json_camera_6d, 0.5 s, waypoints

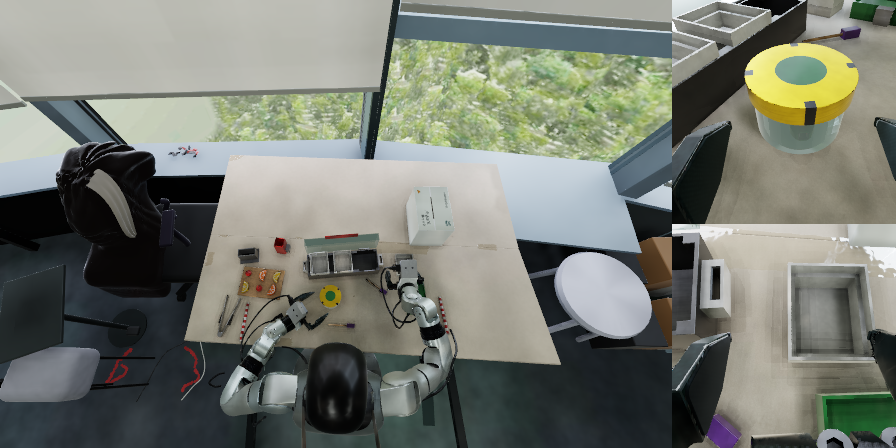R 221 164 1013, -2 -38 93, 100 -3 1, 81. L -58 267 983, 80 -39 45, 57 74 -37, 81. Camera 1050, -1 -43 -90
{"right": {"position": [0.221, 0.164, 1.013], "rotation": [-0.023, -0.927, -0.375, 1.000, -0.029, 0.010], "gripper": 0.081}, "left": {"position": [-0.058, 0.267, 0.983], "rotation": [0.188, -0.550, -0.814, 0.569, 0.736, -0.366], "gripper": 0.081}}

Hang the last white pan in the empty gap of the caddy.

{"right": {"position": [0.246, 0.165, 1.017], "rotation": [-0.016, -0.914, -0.406, 1.000, -0.015, -0.007], "gripper": 0.082}, "left": {"position": [-0.058, 0.267, 0.983], "rotation": [0.188, -0.550, -0.814, 0.569, 0.737, -0.366], "gripper": 0.081}}
